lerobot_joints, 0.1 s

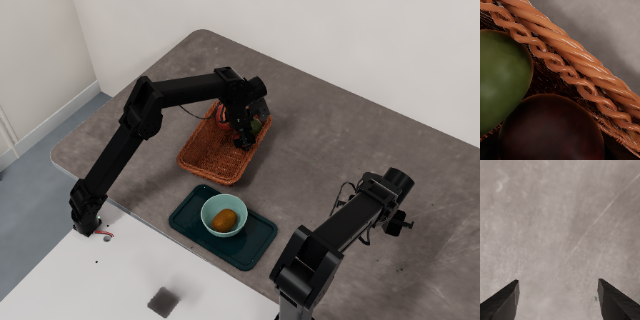R joints -9 83 64 -44 -9 -17, 347 -335 131, 45 9 -89, 18 -98 0, 52. L joints -25 134 118 -63 0 19, 455 106 44, 15 -7 -99, -68 -73 -5, 62. Camera -364 -411 1154, 53 34 -78, 54 -84 0
{"right_j1.pos": -9.0, "right_j2.pos": 82.9, "right_j3.pos": 63.8, "right_j4.pos": -44.1, "right_j5.pos": -9.3, "right_j6.pos": -17.4, "right_grip.pos": 59, "left_j1.pos": -24.5, "left_j2.pos": 134.1, "left_j3.pos": 118.0, "left_j4.pos": -63.0, "left_j5.pos": -0.3, "left_j6.pos": 19.3, "left_grip.pos": 71}

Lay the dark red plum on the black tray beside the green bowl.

{"right_j1.pos": -9.0, "right_j2.pos": 82.9, "right_j3.pos": 63.8, "right_j4.pos": -44.1, "right_j5.pos": -9.3, "right_j6.pos": -17.4, "right_grip.pos": 60, "left_j1.pos": -24.7, "left_j2.pos": 133.3, "left_j3.pos": 120.1, "left_j4.pos": -66.1, "left_j5.pos": -0.9, "left_j6.pos": 18.7, "left_grip.pos": 26}
